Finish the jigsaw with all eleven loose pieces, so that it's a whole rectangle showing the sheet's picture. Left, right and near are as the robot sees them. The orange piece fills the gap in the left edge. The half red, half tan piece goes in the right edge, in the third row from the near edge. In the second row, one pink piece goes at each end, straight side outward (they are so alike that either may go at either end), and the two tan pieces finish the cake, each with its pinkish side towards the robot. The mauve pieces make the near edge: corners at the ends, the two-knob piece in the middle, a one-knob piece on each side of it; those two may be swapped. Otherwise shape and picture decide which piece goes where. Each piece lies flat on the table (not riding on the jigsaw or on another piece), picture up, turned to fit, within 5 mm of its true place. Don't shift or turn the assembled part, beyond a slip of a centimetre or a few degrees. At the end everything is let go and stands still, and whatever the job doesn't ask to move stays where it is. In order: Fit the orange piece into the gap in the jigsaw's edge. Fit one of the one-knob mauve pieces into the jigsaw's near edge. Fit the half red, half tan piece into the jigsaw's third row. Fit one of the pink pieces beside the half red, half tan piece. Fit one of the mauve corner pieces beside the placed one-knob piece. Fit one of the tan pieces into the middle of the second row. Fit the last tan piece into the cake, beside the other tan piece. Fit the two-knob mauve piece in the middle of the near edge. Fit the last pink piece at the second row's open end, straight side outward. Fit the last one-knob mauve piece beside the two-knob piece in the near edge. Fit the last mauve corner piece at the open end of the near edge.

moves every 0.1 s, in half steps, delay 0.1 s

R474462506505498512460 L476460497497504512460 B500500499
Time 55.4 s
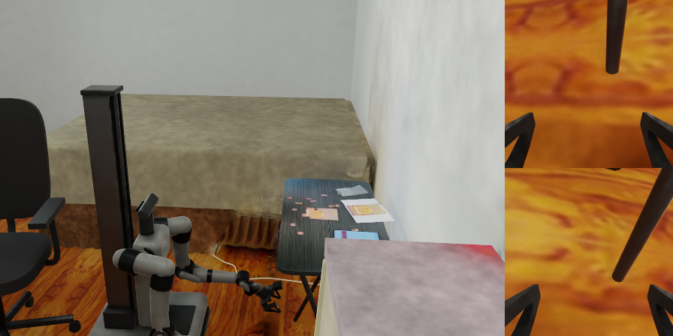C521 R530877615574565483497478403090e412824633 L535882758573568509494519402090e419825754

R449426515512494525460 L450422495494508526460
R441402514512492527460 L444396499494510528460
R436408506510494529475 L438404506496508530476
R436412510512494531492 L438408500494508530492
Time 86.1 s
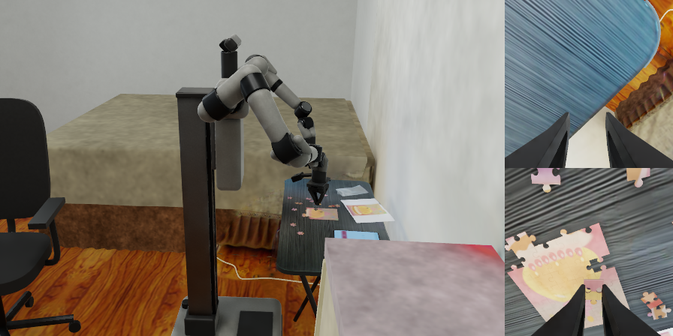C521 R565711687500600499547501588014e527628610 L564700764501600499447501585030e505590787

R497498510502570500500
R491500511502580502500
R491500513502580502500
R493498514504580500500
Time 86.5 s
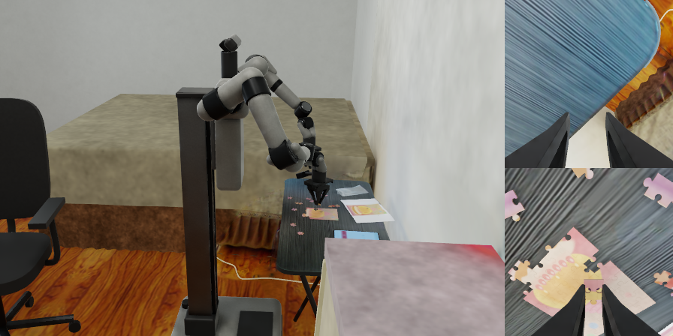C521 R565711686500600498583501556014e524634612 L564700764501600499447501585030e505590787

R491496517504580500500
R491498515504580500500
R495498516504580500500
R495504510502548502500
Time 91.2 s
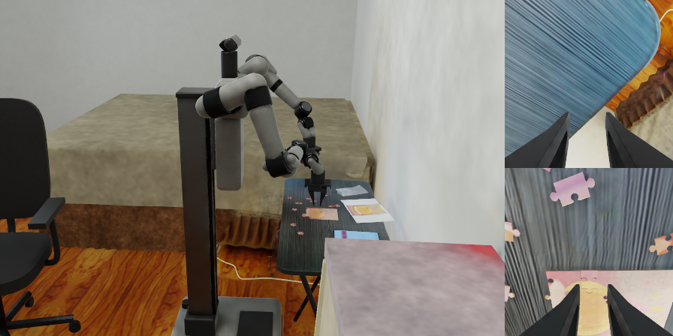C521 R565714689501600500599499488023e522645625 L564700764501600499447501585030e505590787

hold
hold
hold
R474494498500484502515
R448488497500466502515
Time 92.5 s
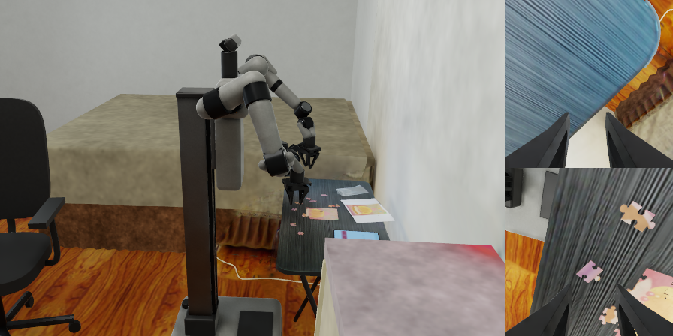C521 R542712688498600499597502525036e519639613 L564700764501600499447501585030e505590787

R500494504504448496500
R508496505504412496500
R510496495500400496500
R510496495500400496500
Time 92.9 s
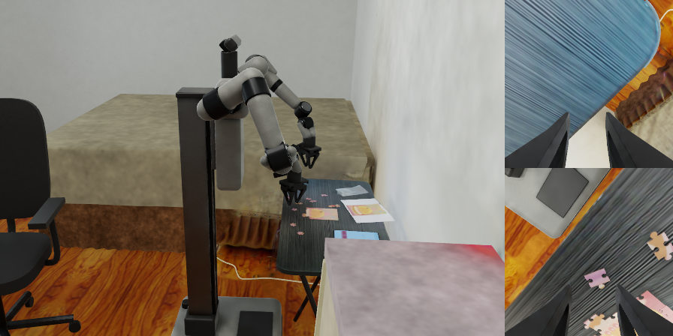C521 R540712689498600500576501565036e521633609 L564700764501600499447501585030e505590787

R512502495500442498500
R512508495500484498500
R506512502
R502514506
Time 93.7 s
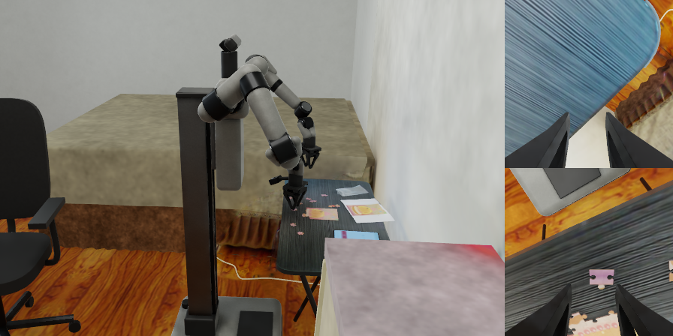C521 R542715686499600498551502586036e524627607 L564700764501600499447501585030e505590787

R501498512
R501498512
R501498512
R501498512
R501500508
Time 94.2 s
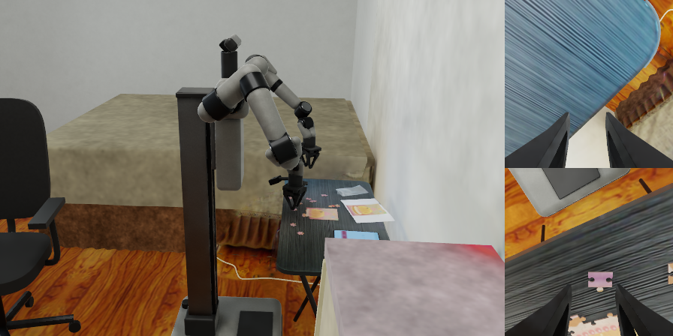C521 R542715687499600499550501587036e524627607 L564700764501600499447501585030e505590787

R500500504
hold
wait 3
R502504502
R502508504
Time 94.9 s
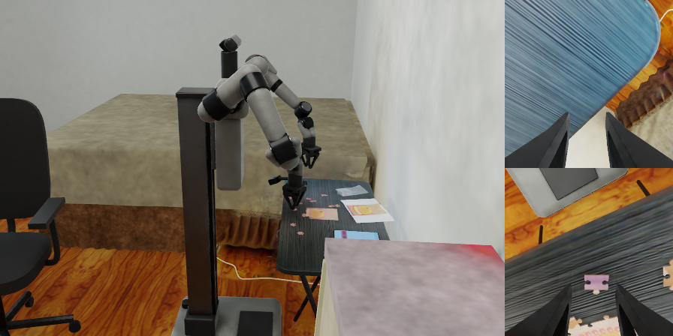C521 R542715688500600499549501587036e524627607 L564700764501600499447501585030e505590787

R500510502
R500508502
R502506500
R502504500
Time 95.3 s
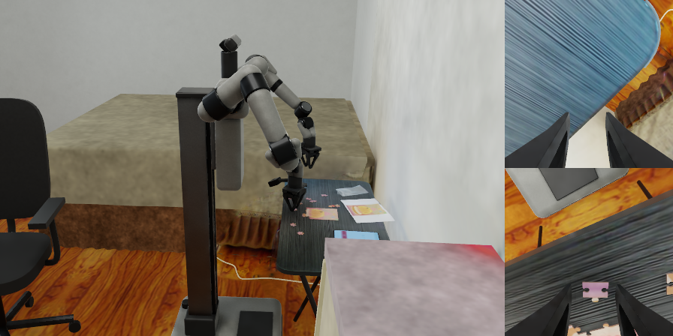C521 R542718688500600499549501587036e524629608 L564700764501600499447501585030e505590787

hold
R502502502
R502504502
R502504502
R502504500500500500494
R502504500500500500495
R500504498500500500478
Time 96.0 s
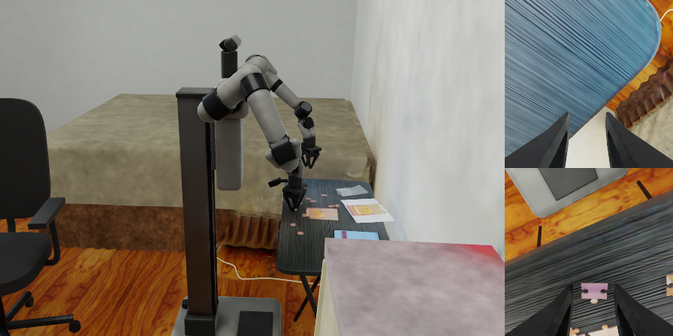C521 R542718688500600500549500587032e524629608 L564700764501600499447501585030e505590787

R498504496500502500481
R498504494498502500490
R500502496500502500494
R500502496500502500494
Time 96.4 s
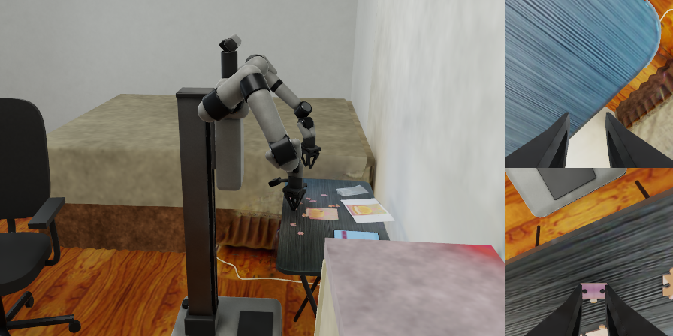C521 R542718689500600500549500587018e524629608 L564700764501600499447501585030e505590787

R498502496500502500494
R498496498500500500504
R500492498
R500478498
R502468496
R502474496
R503488492
R499496490
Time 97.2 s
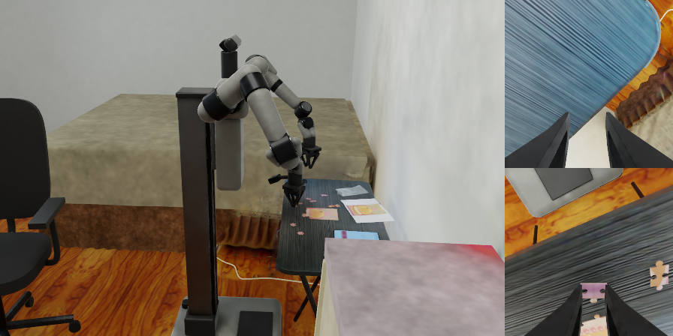C521 R542715690501600502548498588018e524628608 L564700764501600499447501585030e505590787

R499496492
R499496492
R499494492
R500496494
R500496498
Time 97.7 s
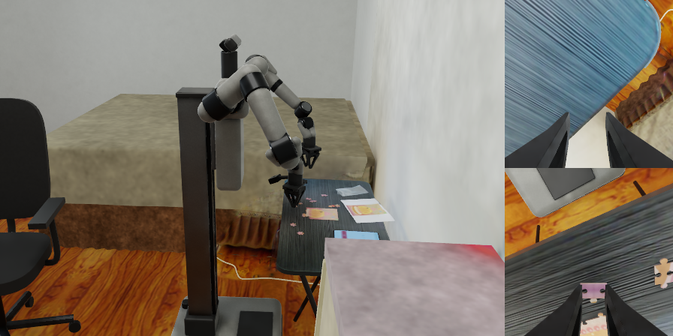C521 R542714689500600501549499587018e524627607 L564700764501600499447501585030e505590787

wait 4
R506492474500488500500
R513486453500476500500
R521488451500478498500
R522490463500482498500
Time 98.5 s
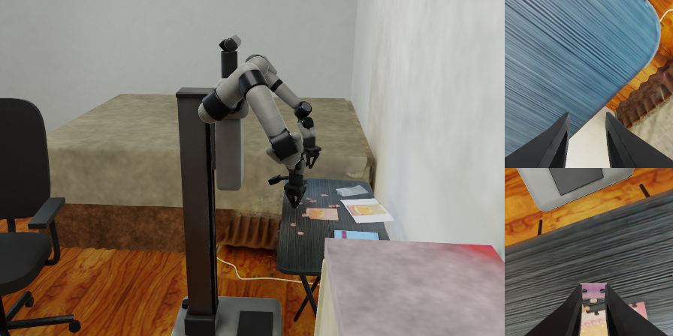C521 R543713682499600499540501592018e524622604 L564700764501600499447501585030e505590787

R516490473502480500500
R518490475502482498500
R521492477502488498500
R515496485502492498500
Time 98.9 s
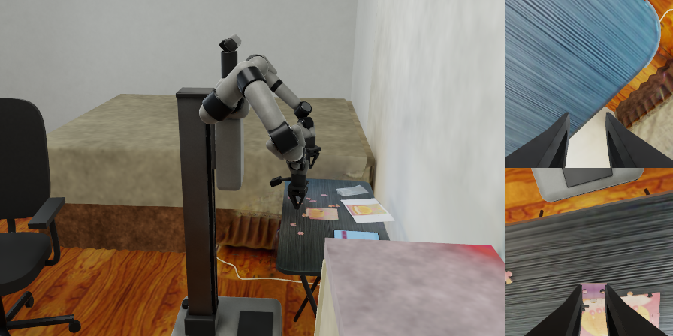C521 R544711677499600499528501596018e524616601 L564700764501600499447501585030e505590787

R512500493502482498500
R510504499502470498500
R510510499502478498500
R508510507504492498500
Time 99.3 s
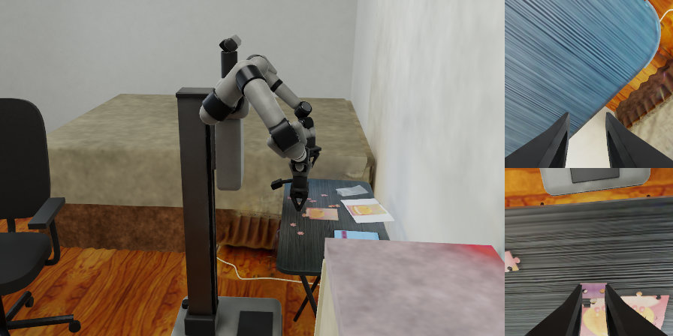C521 R545712674499600499516502599018e524614600 L564700764501600499447501585030e505590787

R505512510
R505514508
R501510508
R499506508
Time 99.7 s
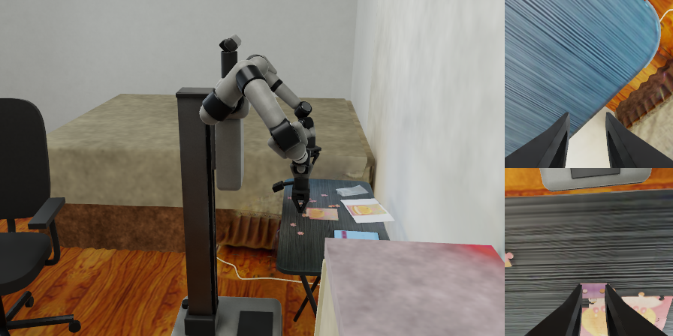C521 R547714674500600499514501599018e525615601 L564700764501600499447501585030e505590787

R501502508
R501502508
R501502508
R501502508
R498500506
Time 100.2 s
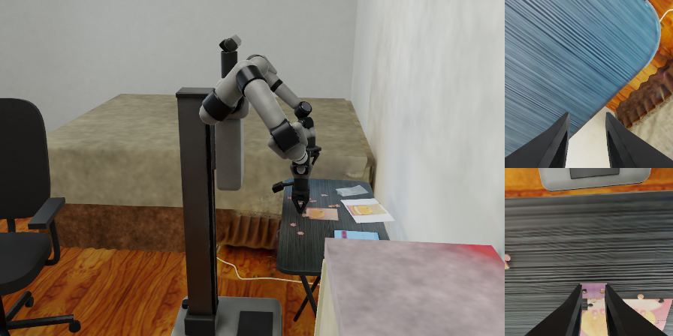C521 R546714675500600499514500599019e525615601 L564700764501600499447501585030e505590787

hold
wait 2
R502502502500500500508
R502504502
R500506502
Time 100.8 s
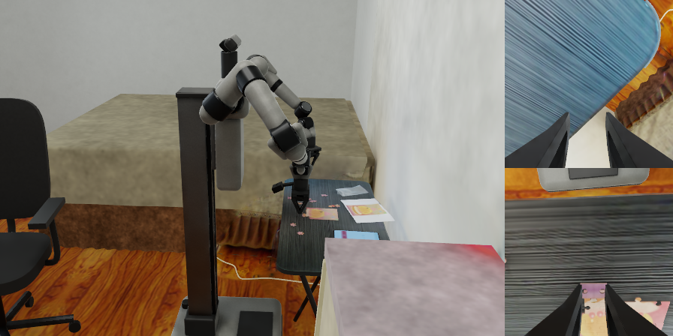C521 R546715675500600500513500599019e525616602 L564700764501600499447501585030e505590787

R500508502
R500506500
R500504500
hold
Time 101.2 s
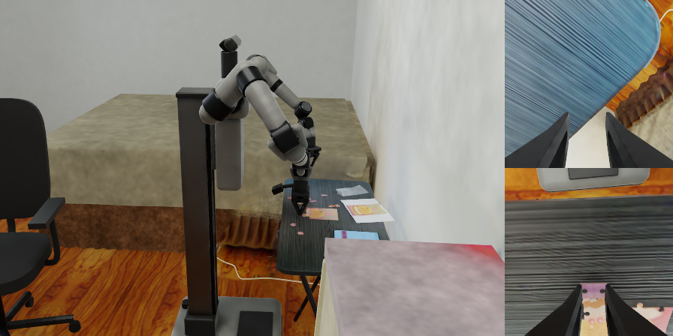C521 R546716675500600500513500599019e525617602 L564700764501600499447501585030e505590787

hold
hold
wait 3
R502498500500500500514
R500498500500500500509
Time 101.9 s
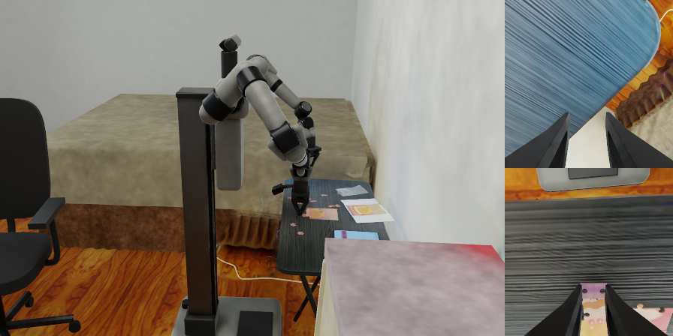C521 R546717675500600500513500599021e525617602 L564700764501600499447501585030e505590787

R500498500500500500505
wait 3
R502486500
R502474500
R500478500
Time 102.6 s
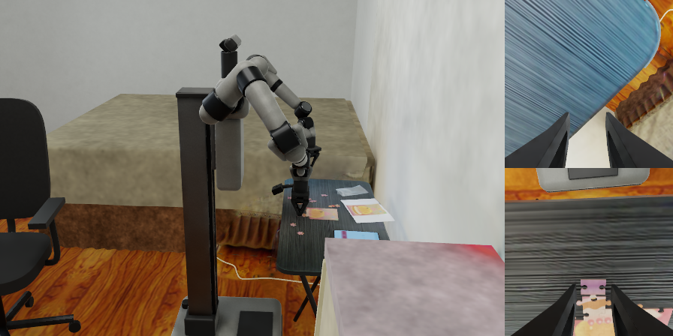C521 R546716676500600501513499599028e525617602 L564700764501600499447501585030e505590787

R504488494
R503498490
R503496492
R503496492
R503496492
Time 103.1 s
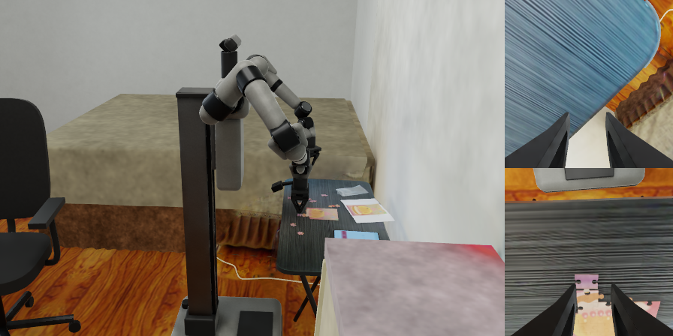C521 R546714677500600501512499599028e525616602 L564700764501600499447501585030e505590787

R504496494
R502498496
hold
hold
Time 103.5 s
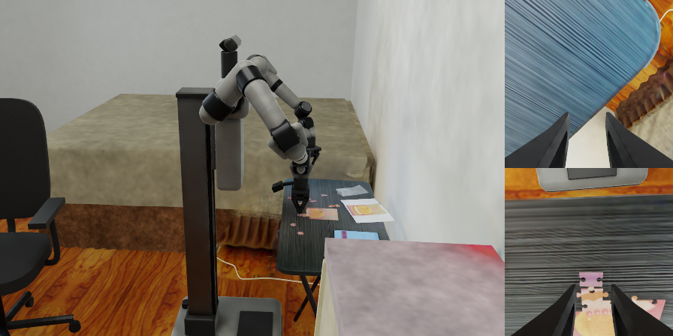C521 R546714676500600500513500599028e525615602 L564700764501600499447501585030e505590787

hold
R519492513500494500500
R538488524500486500500
R560488536500484498500
R563490542500484500500
R555494541500486500500
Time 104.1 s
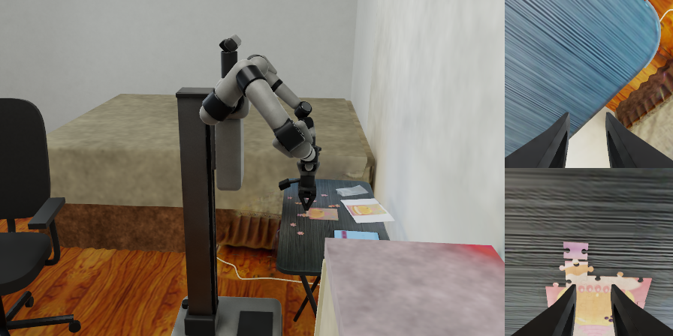C521 R554712680500600500505500600028e529616606 L564700764501600499447501585030e505590787

R555496541500488500500
R557498540500486500500
R555498541500488500500
R551498543502486500500
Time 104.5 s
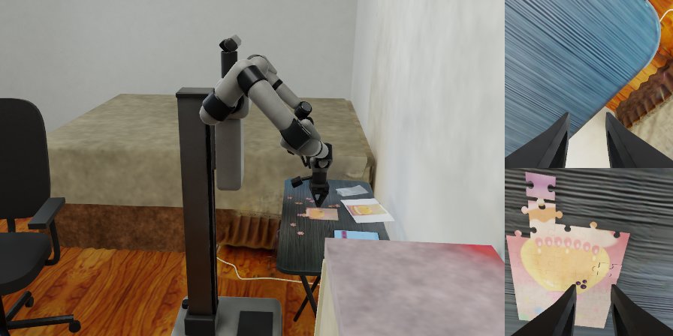C521 R566712686500600500497500600028e534617616 L564700764501600499447501585030e505590787

R549500541502486500500
R547500539502488500500
R526500532502492500500
R518500529502490500500
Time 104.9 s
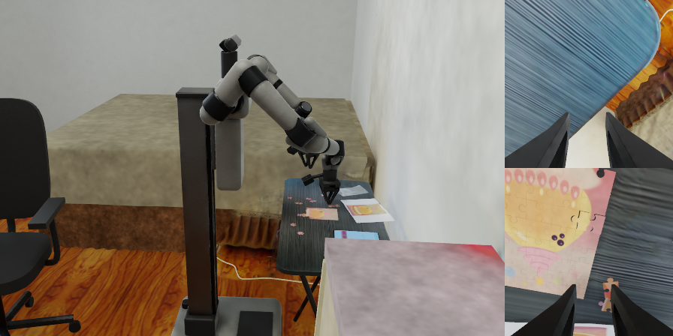C521 R577711692500600499490501599028e539618626 L564700764501600499447501585030e505590787

R518502523502488502500
R521502523504490500500
R509502521504492500500
R499506514502488502500
